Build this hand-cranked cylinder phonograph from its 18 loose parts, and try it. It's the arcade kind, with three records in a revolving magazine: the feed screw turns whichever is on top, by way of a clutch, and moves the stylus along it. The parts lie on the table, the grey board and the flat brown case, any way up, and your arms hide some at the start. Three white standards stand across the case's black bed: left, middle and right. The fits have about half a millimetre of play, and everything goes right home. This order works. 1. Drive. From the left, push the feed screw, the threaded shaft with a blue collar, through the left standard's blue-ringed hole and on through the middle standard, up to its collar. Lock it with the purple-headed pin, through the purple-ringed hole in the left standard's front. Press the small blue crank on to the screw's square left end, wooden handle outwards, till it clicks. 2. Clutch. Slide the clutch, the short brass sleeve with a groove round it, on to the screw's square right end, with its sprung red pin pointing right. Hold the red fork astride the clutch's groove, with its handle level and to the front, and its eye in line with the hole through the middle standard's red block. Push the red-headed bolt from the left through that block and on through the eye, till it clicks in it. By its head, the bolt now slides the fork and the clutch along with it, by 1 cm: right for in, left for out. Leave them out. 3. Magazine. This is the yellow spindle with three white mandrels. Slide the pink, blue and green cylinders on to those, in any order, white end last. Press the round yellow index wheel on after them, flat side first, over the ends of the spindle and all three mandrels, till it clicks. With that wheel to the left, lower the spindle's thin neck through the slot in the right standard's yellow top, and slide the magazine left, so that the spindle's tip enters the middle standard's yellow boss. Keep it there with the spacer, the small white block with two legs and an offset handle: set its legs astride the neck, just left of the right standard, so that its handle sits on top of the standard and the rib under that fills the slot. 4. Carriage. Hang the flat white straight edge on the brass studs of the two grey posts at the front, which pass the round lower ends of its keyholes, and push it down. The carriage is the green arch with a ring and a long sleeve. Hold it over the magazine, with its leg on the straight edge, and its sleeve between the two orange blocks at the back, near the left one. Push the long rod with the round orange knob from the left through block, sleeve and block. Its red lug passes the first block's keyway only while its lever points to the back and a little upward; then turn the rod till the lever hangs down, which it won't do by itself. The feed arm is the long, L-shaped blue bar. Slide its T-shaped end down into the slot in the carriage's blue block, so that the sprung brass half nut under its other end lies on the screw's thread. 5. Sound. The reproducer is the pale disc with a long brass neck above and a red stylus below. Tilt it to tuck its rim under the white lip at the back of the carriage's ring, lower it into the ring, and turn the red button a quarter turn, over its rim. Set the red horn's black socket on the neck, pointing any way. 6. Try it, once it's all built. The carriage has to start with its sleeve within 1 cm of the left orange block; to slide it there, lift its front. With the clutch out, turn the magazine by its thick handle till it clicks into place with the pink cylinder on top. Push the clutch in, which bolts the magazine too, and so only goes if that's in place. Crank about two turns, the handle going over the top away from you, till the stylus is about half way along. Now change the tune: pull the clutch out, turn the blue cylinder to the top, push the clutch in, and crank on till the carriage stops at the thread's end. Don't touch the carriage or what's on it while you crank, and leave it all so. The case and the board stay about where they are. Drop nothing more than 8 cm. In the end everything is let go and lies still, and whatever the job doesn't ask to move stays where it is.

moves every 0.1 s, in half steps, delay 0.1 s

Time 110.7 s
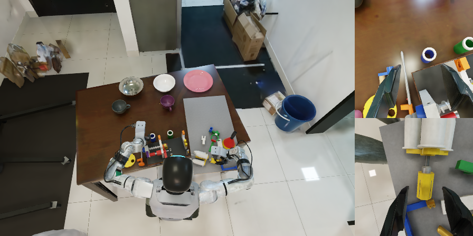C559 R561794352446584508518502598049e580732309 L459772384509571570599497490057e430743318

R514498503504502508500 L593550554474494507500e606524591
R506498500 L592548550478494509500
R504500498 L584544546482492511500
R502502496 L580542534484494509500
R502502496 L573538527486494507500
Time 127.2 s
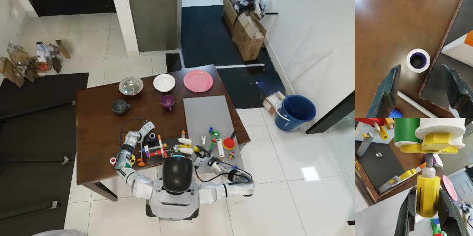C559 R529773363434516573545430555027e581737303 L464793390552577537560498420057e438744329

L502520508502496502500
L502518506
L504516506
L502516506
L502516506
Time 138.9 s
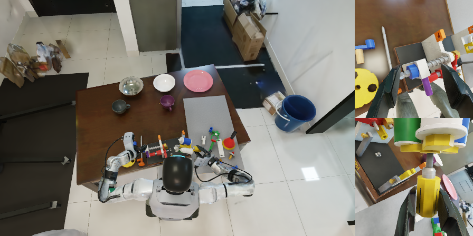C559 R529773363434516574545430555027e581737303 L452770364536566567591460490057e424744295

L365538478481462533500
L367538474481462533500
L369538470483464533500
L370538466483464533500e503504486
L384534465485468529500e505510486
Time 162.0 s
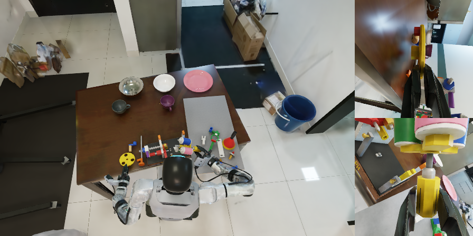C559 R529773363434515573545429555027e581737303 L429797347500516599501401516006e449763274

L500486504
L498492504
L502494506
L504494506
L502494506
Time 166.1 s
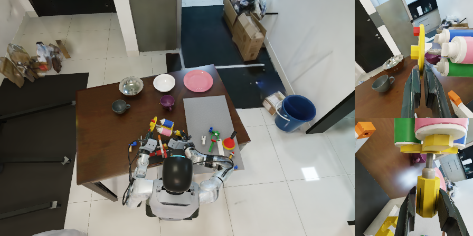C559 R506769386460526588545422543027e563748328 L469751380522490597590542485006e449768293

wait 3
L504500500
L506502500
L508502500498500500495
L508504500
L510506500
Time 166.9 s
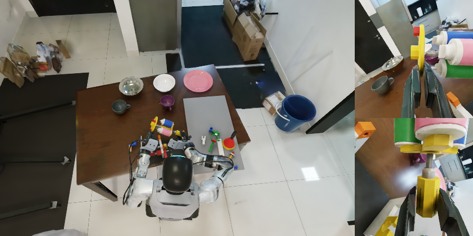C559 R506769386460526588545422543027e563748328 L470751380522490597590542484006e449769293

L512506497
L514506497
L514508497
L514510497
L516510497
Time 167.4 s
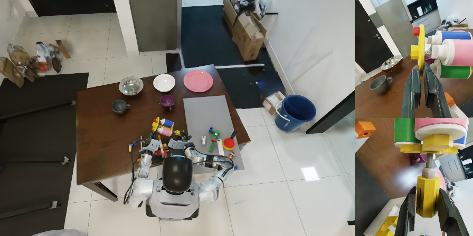C559 R506769386460526588545422543027e563748328 L472752380521489597590542485006e451769293

L518510497
L516510497
L516510495
L518512495
L518510495
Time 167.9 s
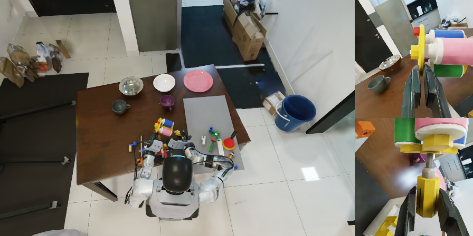C559 R506769386460525588545422543027e563748328 L475754380521490597590542485006e452769293

L518510497
R494496500 L518510497498504500495
R490492498502498502490 L518510495496508500495
R488488499502496504490 L520510495496510500495
R484482499504494506490 L524510495496512498495
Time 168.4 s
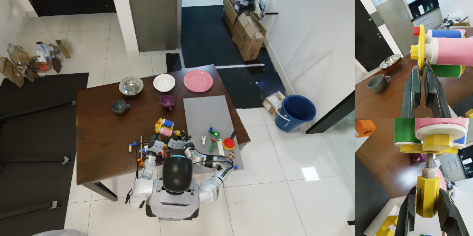C559 R506769386461526588545422543027e563748328 L476755380519490598590542487006e453770293

R484482499504496506490 L522510495496510498495
R486484499504496506490 L520508495496510498495
R486486499504496504490 L516508495496508498495
R486486499504496504490 L516508495496508498495
R488486499504496504490 L516508495496508498495
R486486499504496504490 L516508495496508498495
R488486499504496504490 L514506495496506498495
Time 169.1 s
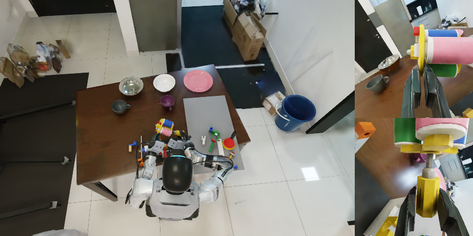C559 R506769386460526588545422543027e563748328 L477755379521490597589542485006e453770293

R490488498 L512506497496506500495
R490488498 L512506497496506500495
R490488498 L512506497496506500495
R486484499504494506490 L516508495496506498495
R480480497504494506490 L518510495494508498495
R476476497506492508490 L522512495494510498495
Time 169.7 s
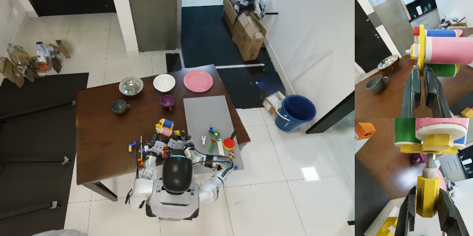C559 R505769386460526588545422543027e563748328 L477755379521490597589542485006e453770293

R472474495506492508490 L526514495494512498495
R474474495506492510490 L526514495494512498495
R474474495506492508490 L526512495494512498495
R474474495506492508490 L526514495494512498495
R476474495506492508490 L526514495494512498495
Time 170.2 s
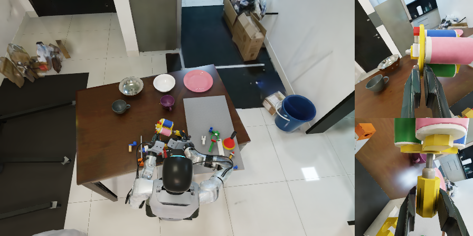C559 R505769386460526588545422543027e562748328 L477755379521490597590542485006e453770293

R484482497504494506490 L518510495496508498495
R492490498502496504490 L510504498496506500495
R500496500500498502490 L504500498498502500495
R506502502500500500490 L500498500500500500495
R506504502500502498490 L496498500
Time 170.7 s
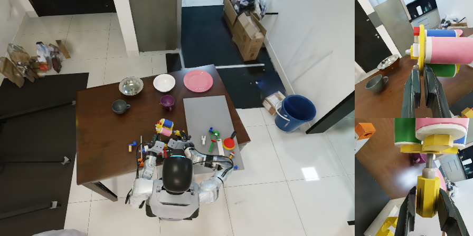C559 R506769386460526588545422543027e563748328 L477755379521490597589542485006e453770293

R510506504498504498490 L492496502502498502495
R514510503498506496490 L490494502502496502495
R518514505496506496490 L488494503502494502495
R518516505496506494490 L488494503502494500495
R520518505496506494490 L486492503504494500495
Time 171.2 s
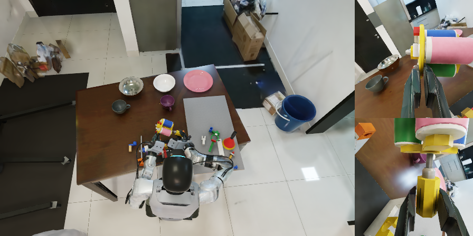C559 R505769386460526588545422543027e563748328 L477755379521490597589542485006e453770293

R524520505496508494490 L482490503504492502495
R522520505496508494490 L484490503504494502495
R522518505496508494490 L484490503504494502495
R522518505496508492490 L484490503504492502495
R524518505496508492490 L484490503504492502495
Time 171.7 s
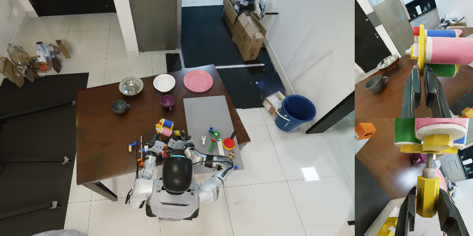C559 R505769386460526588545422544027e563748328 L477755379522491597589542484006e453770293

R522518505496508494490 L484490503506492502495
R524518505496508494490 L486490503506494502495
R522518505496508494490 L486490503504494500495
R522516503496506492490 L488492503504494500495
R516514501496504494490 L496496500
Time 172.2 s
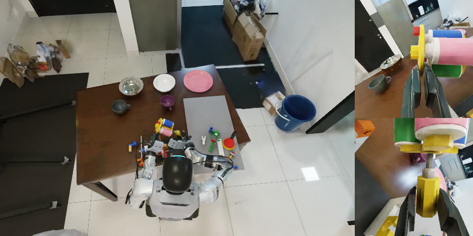C559 R507770386462527589545422543027e563748328 L475754380518489598590543488006e453770293

L510500498
R480492495500494506490 L510506498
R482490495502494506490 L508506500
R490492496 L506506500
R494494498 L504504500
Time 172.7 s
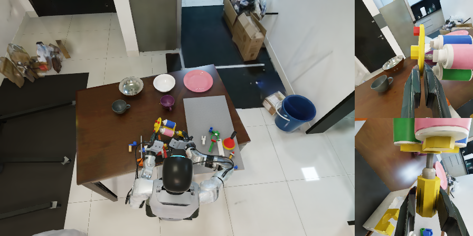C559 R509772386465530589544422544027e563748327 L475753380518488598590543489006e453770293

R498496500 L502504500
R498496500 L502504500
R498496500
R498496500
R498496500
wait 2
L492498500
L486496503
L486494503
R496496500 L484492499
R492494500502498502490 L484488497
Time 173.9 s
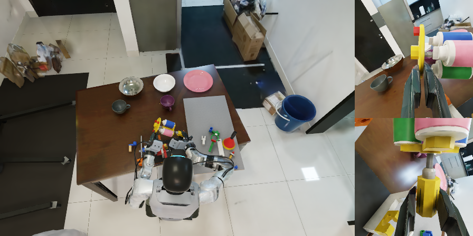C559 R508771386463528589545422544027e563748327 L474754380519489598589543487006e452770293

R494494500 L484486497
R494490502502498502490 L484484497
R494490500 L484486497500498502495
R494490500502498502490 L484486497
R498494502 L488490499
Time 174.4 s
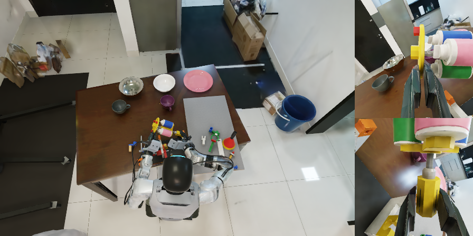C559 R506770386461526588545422544027e563748328 L472752379519490598589543487006e451769292

L490494500
L492496500
L494496500
R502498504 L494496500
R502498502 L494496500
R504500502 L496496500
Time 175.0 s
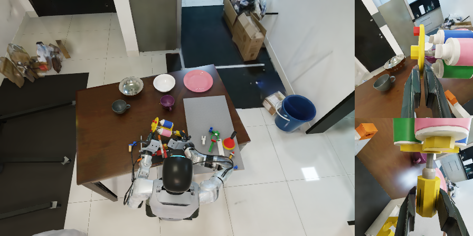C559 R505769386460526588545422544027e563748328 L471752379519490598589543487006e451769292

R504500502 L498496498
hold
hold
hold
hold
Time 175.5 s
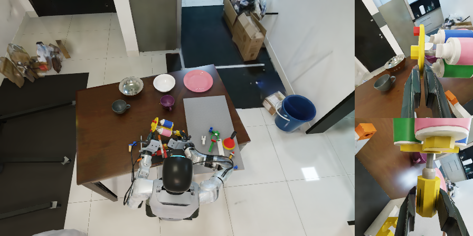C559 R506769386460526588545422543027e563748328 L471751379518490598589543488006e450769292

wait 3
L500498498502500500495
L500498494504498500495
L502498496
L506498498
L510502500
L514506499
L514506499
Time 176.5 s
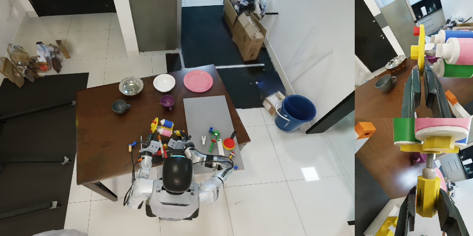C559 R506769386460526588545422543027e563748328 L471751378517488598589543489006e451769291

L516508499
L516510499
L518510499
L520510497
L520512497
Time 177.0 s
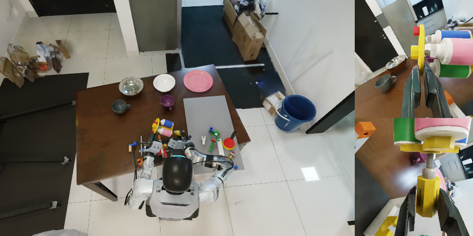C559 R506769386460526588545422543027e563748328 L473752378516487598590543492006e452769291

L524512497
L526514497496506500495
L522512497
L524512497
R494496498 L524512499498506498495
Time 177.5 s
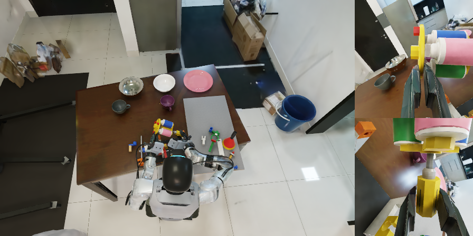C559 R506769386460526588545422544027e563748328 L475753378515487598590544492006e453770291

R490492498502498504490 L522512499496506498495
R486488499502496504490 L518510499496506500495
R486486499504496506490 L518508497498506500495
R484486497504494506490 L520510497496508500495
R484482497504494506490 L522512497496508500495
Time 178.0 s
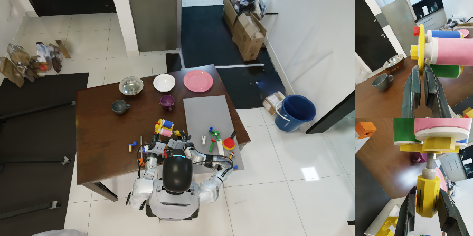C559 R506769386461526588545422544027e562748328 L476754378515487598590543491006e454770291

R480480497506494506490 L526514497494510498495
R478480495506492508490 L524516497494510498495
R480480497506494506490 L524516497494510500495
R480480497506494506490 L522516497494510500495
R480482495504494506490 L522514497494508500495
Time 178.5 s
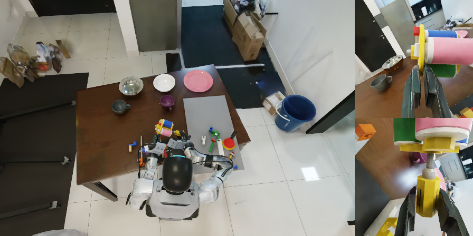C559 R505769386460526588545422543027e562748328 L477754377517487598590543490006e454770291

R480482495504494506490 L520514499494508500495
R482482497504494506490 L520514499494508500495
R482480497506494508490 L520514497494508500495
R482482497504494508490 L522514497494510498495
R482482497504494506490 L522514497494510498495
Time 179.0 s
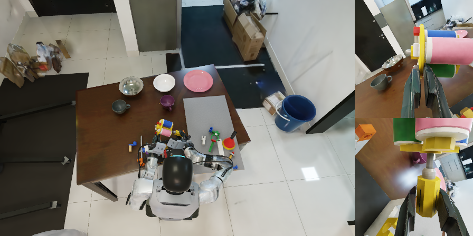C559 R505768386460526588545422543027e562748328 L477754377516487598590543491006e454770291

R484484497504494506490 L522514499494510500495
R484484497504494506490 L522514497492510500495
R484484497504494506490 L522516497492510500495
R484486497504494506490 L522516497492510498495
R486486497504494506490 L522516499494510498495
R486486497504494506490 L522516499494510500495
R486486497504494506490 L522516499492510500495
R484488495502494506490 L522518497492508500495
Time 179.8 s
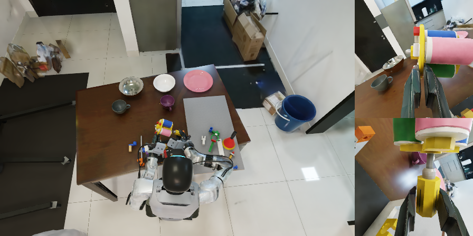C559 R505768386460525588545422543027e562748328 L477754377516486598590543491006e454770291

R484488495502494506490 L522518497492510500495
R492494496502496502490 L514514499492508500495
R498500498500498500490 L510512500494506500495
R500500498 L508512500494506500495
R504506498498500500490 L504510500494504500495
R508510500498502498490 L500508500496502500495
R512514501496504496490 L498506500
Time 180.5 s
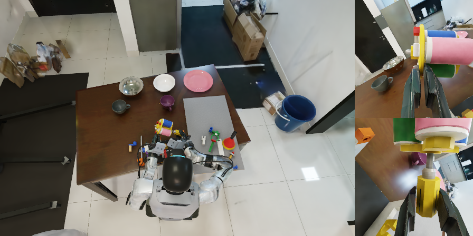C559 R505768386459524588546422543027e562748328 L477753377517486598590543491006e454770291

R514514501496504496490 L500508502
R514514501496504496490 L496506502496500500495
R512514499496504496490 L494504502
R512514499496504496490 L496504500
R512514499496504496490 L498506500
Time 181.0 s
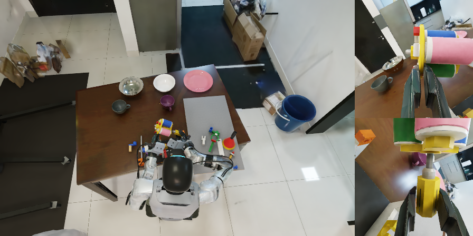C559 R504767386459524588546422543027e562748328 L477753377518487598589544489006e453770291

R512514501496504496490 L498506502
R512512501498504496490 L498506502
R510510502 L498504502
R510510502 L498504502
R508508502 L496502502
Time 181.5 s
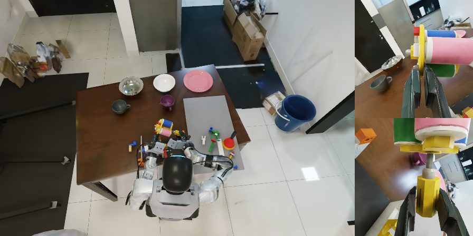C559 R504768386459525588546422543027e562748328 L477753377519488598589544488006e453770291

R508506502
R506504502
R506504502
R506504502
R504504502
R504502502
R504502502 L502500500
L508502498
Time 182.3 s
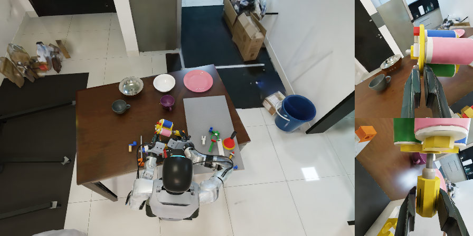C559 R505769386459525588546422543027e562748328 L477754378519489598589543487006e453770291

L510504498
L508502498502498500514
L508500498502500500510
L510500498502502502505
R494496498 L512500497
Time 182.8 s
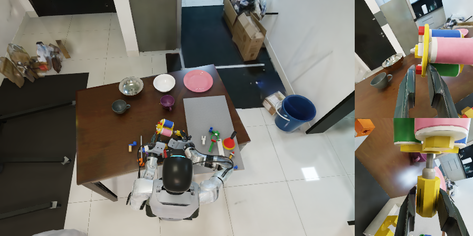C559 R506769386461526588545422543027e563748328 L477755378516489598590543491016e454770291

R492496498 L510500498
R494496498 L510500498
R494496498 L510500498
R494496498 L510500498
R494496498 L508502498
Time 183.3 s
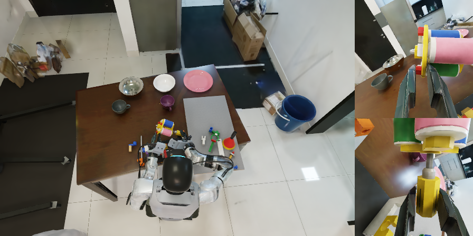C559 R506769386461526589545422543027e563748328 L477754378516488598590544491015e454770291

R494496496 L506500498
R492498496 L504500498
R492498496
R494498498
R496498498
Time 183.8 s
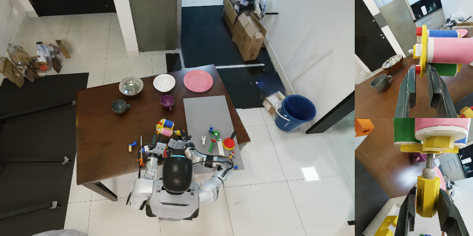C559 R506769386461526589545422543027e563748328 L478755377517488598589544490015e454770291

R496498498
R496498498
hold
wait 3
L497502482
L494504464
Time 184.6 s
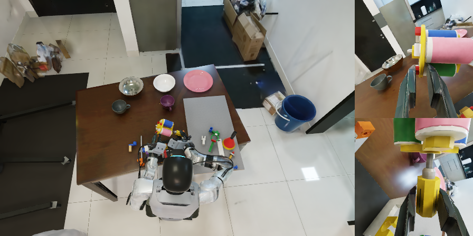C559 R506769386461526588545422543027e563748328 L478754377517488598589544490015e454770290

L474512451490498496535
R504500502 L454514446484496493535
R512504499504494508490 L424522451465492484522
R520506499507488514490 L400530458453488480500
R538516494517474511490 L386534461445486476500
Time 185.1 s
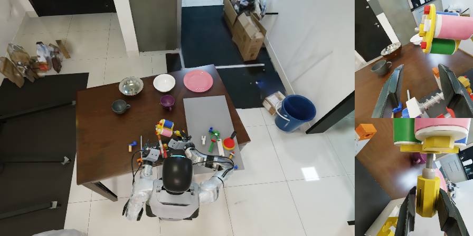C559 R507769386458524588547423543027e564748326 L469758366515502599592536486049e451766278

R544522490522462507490 L382540459441486477500
R551526486523458483490 L380542457439486477500
R549530482518458461490 L382540455439486477500
R547532482505470444490 L398528457449488478500
R546534488495482436490 L404532458453486480500
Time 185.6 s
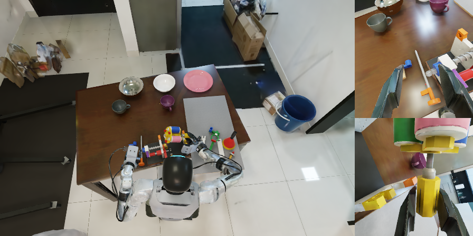C559 R518774384439518577527413542027e573744318 L445766359511541590597514482049e443761278

R538532492487492441490 L416532466459484482500
R534534492484498447490 L429524473467486485500
R526544497488504466490 L455516482482488491500e474472497
R522552499493506482490 L471508489490490494500e484480491
R516540503496506492490 L484502495498494496500
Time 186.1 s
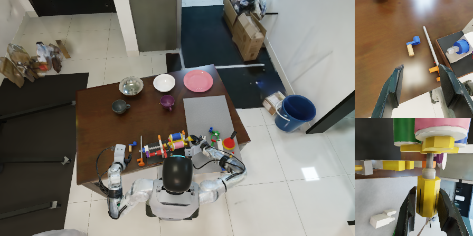C559 R523780382444544570490413547027e575738318 L434771353512560579599501484049e435756280

R518522505498506496490 L484500497500494498500
R518514505498506496490 L482500497500494500500
R518514503498506496490 L484500497498494500500
R518514503496508496490 L486500499
R518514503496508496490 L490500498
